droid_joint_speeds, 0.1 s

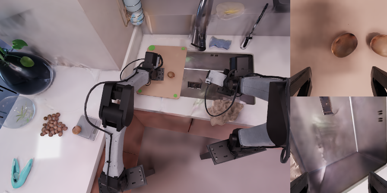R joints -18 85 30 -4 -1 -71, 293 -343 355, 48 -14 -87, 68 -56 47, 66. L joints -32 141 99 -17 -3 -6, 492 -45 313, 47 -23 -85, -43 -90 0, 68. Camera 3 -1 1080, 43 6 -90, -25 -95 -19

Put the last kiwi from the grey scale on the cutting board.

[0.00, 0.00, 0.00, 0.00, 0.00, 0.00, 0.33, 0.13, -0.52, -0.61, 0.05, -0.10, -0.18, 0.31]
